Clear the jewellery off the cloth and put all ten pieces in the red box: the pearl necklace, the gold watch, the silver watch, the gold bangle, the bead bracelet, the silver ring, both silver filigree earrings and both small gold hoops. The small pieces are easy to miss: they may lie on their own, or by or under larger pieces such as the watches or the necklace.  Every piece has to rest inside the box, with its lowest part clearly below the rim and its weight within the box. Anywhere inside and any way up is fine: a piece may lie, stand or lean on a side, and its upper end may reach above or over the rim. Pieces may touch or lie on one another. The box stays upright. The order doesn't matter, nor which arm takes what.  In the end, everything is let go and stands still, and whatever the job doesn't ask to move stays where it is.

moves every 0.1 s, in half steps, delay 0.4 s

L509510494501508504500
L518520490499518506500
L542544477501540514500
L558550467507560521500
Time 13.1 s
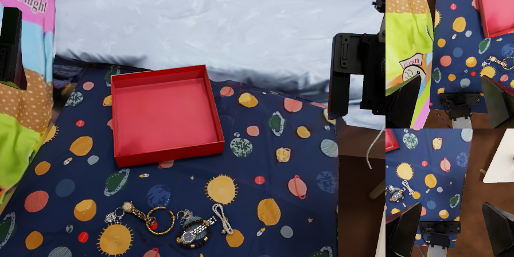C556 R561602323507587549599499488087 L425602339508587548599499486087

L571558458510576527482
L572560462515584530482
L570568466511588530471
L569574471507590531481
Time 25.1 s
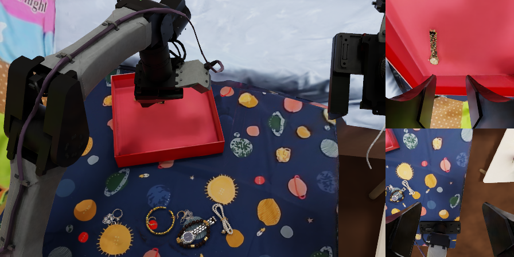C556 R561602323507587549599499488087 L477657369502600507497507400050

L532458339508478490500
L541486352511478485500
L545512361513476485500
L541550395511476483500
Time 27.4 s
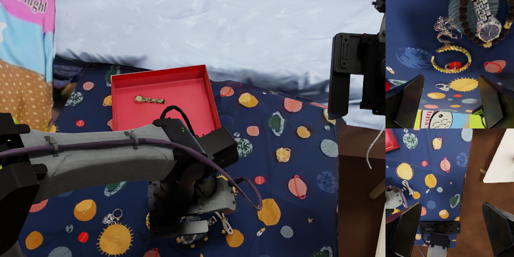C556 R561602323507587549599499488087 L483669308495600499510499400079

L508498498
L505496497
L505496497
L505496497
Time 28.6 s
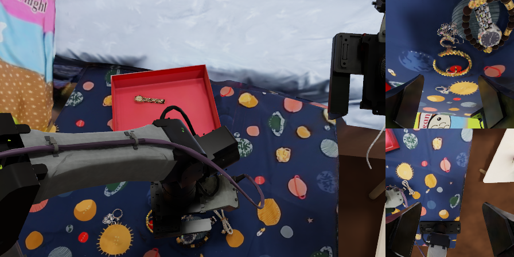C556 R561602323507587549599499488087 L485670309498600500511500401079

L504496501
L502510498
L501524496
L499530494
L502530498
L507522503
L507520505
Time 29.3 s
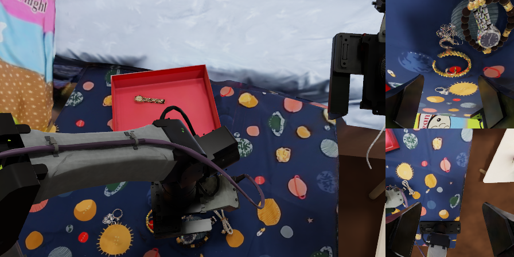C556 R561602323507587549599499488087 L484671308498600500511500401079

L505520503
L502524500
L500524498
L498524498
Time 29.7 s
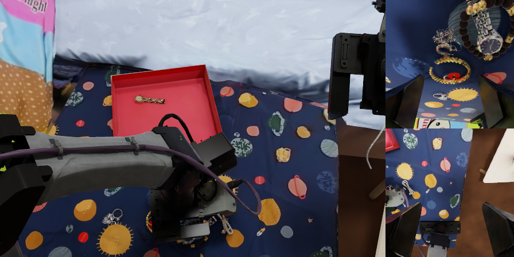C556 R561602323507587549599499488087 L485673308500600501511501401079

L498518498
L498512498
L498512498
L498512498
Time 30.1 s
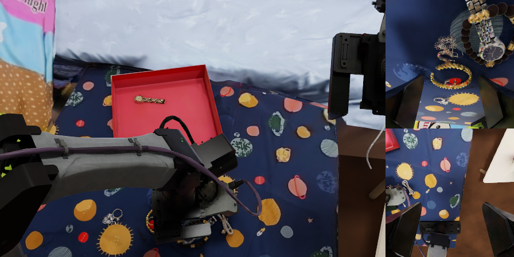C556 R561602323507587549599499488087 L485675308500600501511501401079

L498512498
L498512498
L498512498
L498512498
L498512498
L498512498
L498512498498500502478
L498510498498500502478
L498510500498500502460
L497510503501500504460
L497510503501500504460
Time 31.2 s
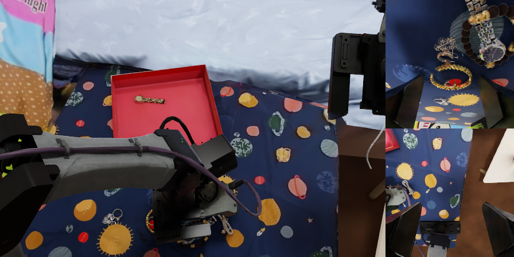C556 R561602323507587549599499488087 L485675308500600500511500401071

L497510503501500504460
L497508503501500504460
L497510503
L497510503
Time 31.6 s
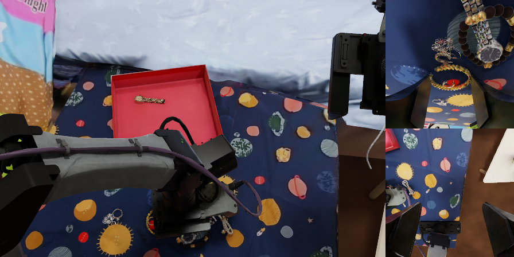C556 R561602323507587549599499488087 L485676308500600499512499401057

L497510503
L497510503
L497510503
L497508503
L497472503
L497436503
L496392511
L494356518
L478346548
L458348571
L439378605497502507490
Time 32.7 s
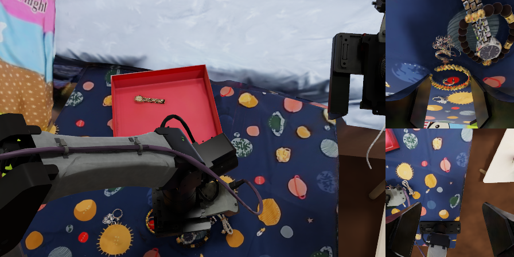C556 R561602323507587549599499488087 L486672308500600499512499401057

L432410619494506511490
L433454625491510514490
L436484627489514517490
L440502628489516515490
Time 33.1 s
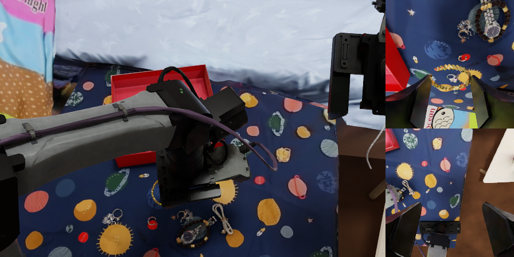C556 R561602323507587549599499488087 L488650321506600503516502401057

L445508631492516510490
L449546613493514508490
L453582594493514508490
L463606557493514508490
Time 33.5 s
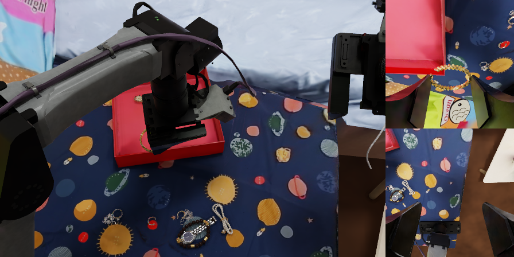C556 R561602323507587549599499488087 L482646345503600502517502402057

L483614545498512502490
L492596528502510502490
L497576525506508499490
L497548525508506498490
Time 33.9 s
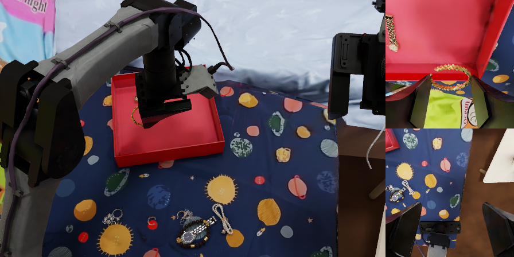C556 R561602323507587549599499488087 L475658360499600498516498401057

L495528524506506499490
L494514520504506499514
L491510514502506502514
L488508511500504502513
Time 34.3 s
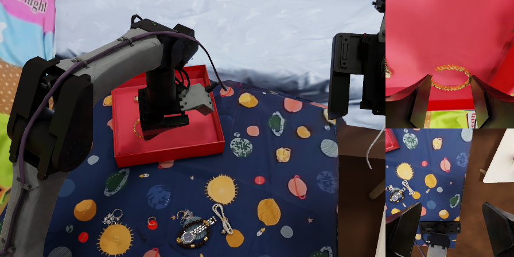C556 R561602323507587549599499488087 L475671361499600497513497401057

L485508507
L485508505
L485508505
L485506505
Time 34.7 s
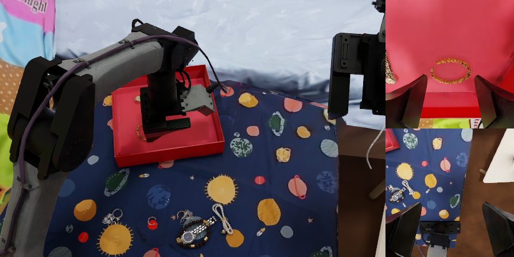C556 R561602323507587549599499488087 L476672363500600499513499401069

L485468505
L485430505
L487386495
L486358481497504505500
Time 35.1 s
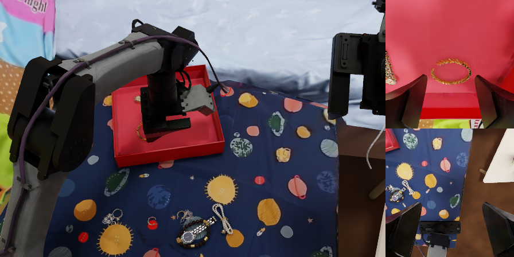C556 R561602323507587549599499488087 L476672363500600499513499401069

L484370426493504508490
L486384378492504508490
L490418334492504508483
L502440323497502505489
L506468329500498502484
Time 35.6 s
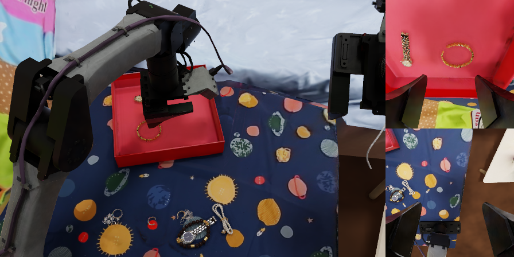C556 R561602323507587549599499488087 L478657365502600503513502401066

L514490348505494497490
L518516365509492494494
L522534374511490494500
L522552405512490491500
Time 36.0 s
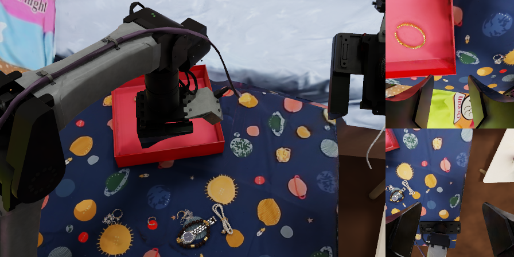C556 R561602323507587549599499488087 L478650336497600495508495400046

L522564434512490489500
L519558473512488487500
L518546500511490485500
L521522514511492485500
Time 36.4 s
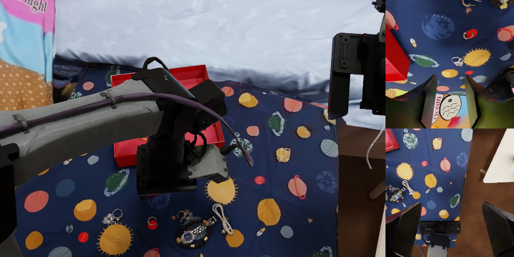C556 R561602323507587549599499488087 L479658312493600494506495400040

L518512515510496488500
L511504512508498492500
L504504509505498495500
L502498508
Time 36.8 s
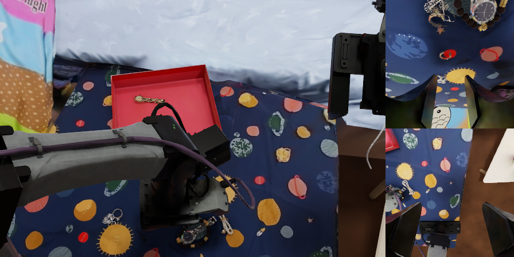C556 R561602323507587549599499488087 L480668306495600496510497401040

L500496508
L499494504
L497494505
L497494503
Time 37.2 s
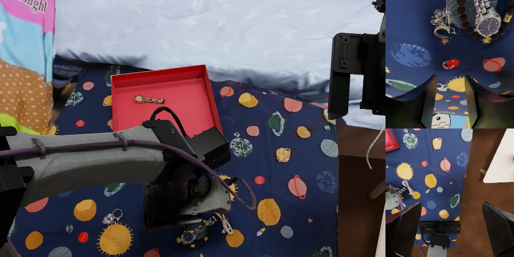C556 R561602323507587549599499488087 L481670307498600498511498401040

L497494505
L497494503
L497494505
L497494505
L497494505
L497494503
L497494503
L497494503
L497494503
L497494503
L497494503
L498494502
L498494502
L498494502
L498494500
L498494500
L498494500
L500494502
L500494502
L500494502
L497508507
L494520510
L494528510
L498528511
L506522509
L508520507
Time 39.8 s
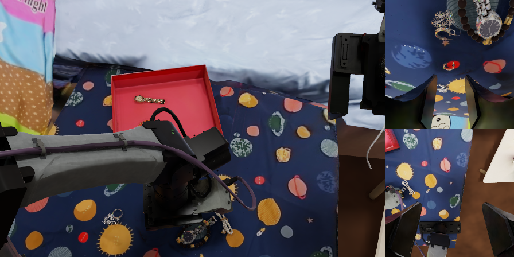C556 R561602323507587549599499488087 L481671307498600498511498401040

L505522505
L503524503
L500526502
L500526502
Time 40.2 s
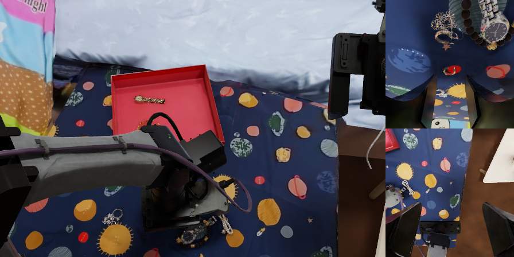C556 R561602323507587549599499488087 L481673308500600499512499401040

L498522500
L498518500
L498514500
L498514500
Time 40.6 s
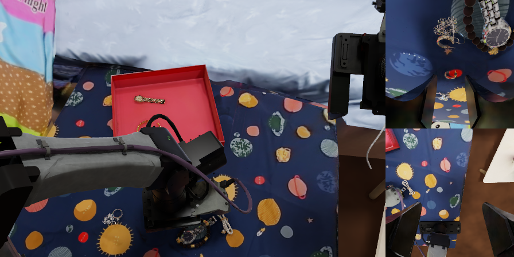C556 R561602323507587549599499488087 L481674308501600500512500401040

L498514500
L498514500
L498514500
L498512500
L500508502
L500508502
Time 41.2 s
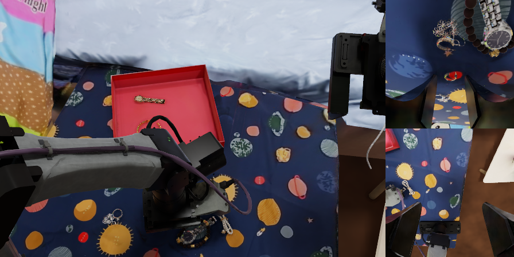C556 R561602323507587549599499488087 L481675308501600500512500401040

L500508502498502502476
L500506502498502502476
L500506502500502502469
L498506502500502502483
